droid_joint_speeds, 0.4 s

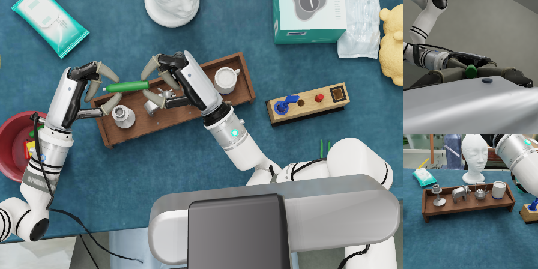R joints 66 -102 12 -81 -65 88 43, 422 60 369, -14 96 25, 89 1 45, 14, tips -6 80 129, -6 120 135, -13 89 82, -31 89 77, -50 95 73. L joints -61 -74 12 -99 64 95 -56, 424 103 364, -2 -100 5, 94 0 33, 15, tips -6 74 128, -5 114 134, 6 83 82, 24 84 76, 43 90 74. Camera 210 -16 1111, 15 -2 -99, -12 -99 0

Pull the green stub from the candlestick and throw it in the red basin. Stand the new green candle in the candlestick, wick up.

[0.00, 0.00, 0.00, 0.00, 0.00, 0.00, 0.00, 0.64, 0.000, -0.016, 0.005, 0.000, 0.016, 0.006, 0.000, 0.000, 0.000, 0.000, 0.000, 0.000, 0.000, 0.000, 0.000, 0.00, 0.00, 0.00, 0.00, 0.00, 0.00, 0.00, 1.00, 0.000, 0.000, 0.000, 0.000, 0.000, 0.000, 0.000, 0.000, 0.000, 0.000, 0.000, 0.000, 0.000, 0.000, 0.000]
